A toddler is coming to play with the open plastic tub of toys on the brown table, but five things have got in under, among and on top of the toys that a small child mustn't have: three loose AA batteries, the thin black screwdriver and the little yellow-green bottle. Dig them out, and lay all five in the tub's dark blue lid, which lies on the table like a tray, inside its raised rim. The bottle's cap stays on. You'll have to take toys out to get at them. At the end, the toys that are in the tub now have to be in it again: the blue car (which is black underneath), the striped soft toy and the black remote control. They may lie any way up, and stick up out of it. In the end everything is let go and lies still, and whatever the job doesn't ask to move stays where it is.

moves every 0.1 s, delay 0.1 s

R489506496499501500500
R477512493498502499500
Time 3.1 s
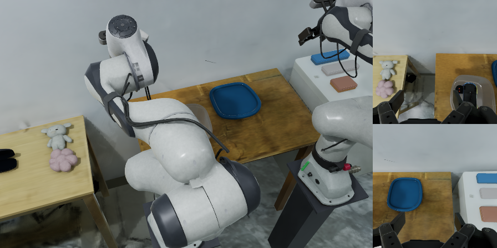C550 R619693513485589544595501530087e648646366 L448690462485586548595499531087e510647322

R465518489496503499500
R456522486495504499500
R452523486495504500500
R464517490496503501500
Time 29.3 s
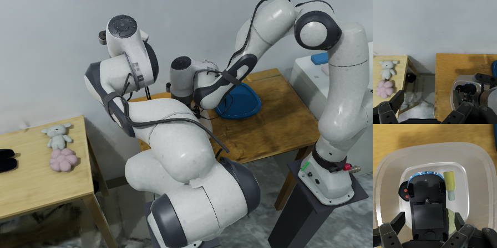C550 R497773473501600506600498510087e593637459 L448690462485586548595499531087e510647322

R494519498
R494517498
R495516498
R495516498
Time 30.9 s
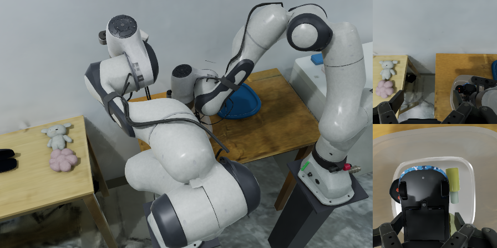C550 R496780472501600504599499512072e590641462 L448690462485586548595499531087e510647322

R499498501500501500460
R500498500501500499460
R501498500501500499460
R501499500
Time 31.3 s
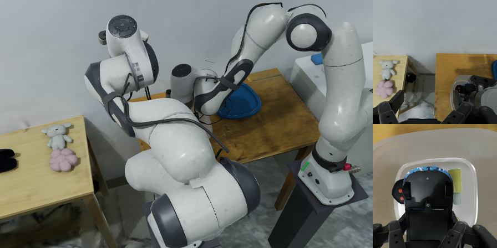C550 R496780473500600504599499512071e590641462 L448690462485586548595499531087e510647322

R502498500
R502498500
R502499501
R501499501
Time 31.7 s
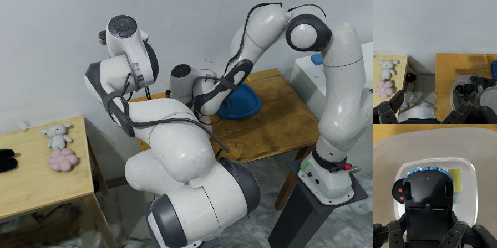C550 R496780473501600505599498512071e590641462 L448690462485586548595499531087e510647322

R501499500
R501498500
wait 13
R502488500
R502475500
R507455499
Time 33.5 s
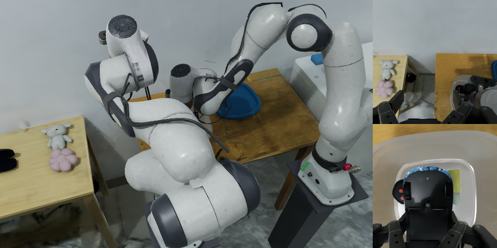C550 R496778473501600506599498512071e591639460 L448690462485586548595499531087e510647322

R512440497498500501490
R527446497497499501490
R542460500497498501490
R553476501497498500490
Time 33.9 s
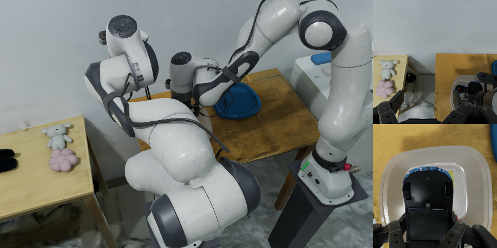C550 R501762473501600505600499510071e599631453 L448690462485586548595499531087e510647322

R558490501497498500490
R556496500497497501490
R554499500498497502490
R538499500499497503490
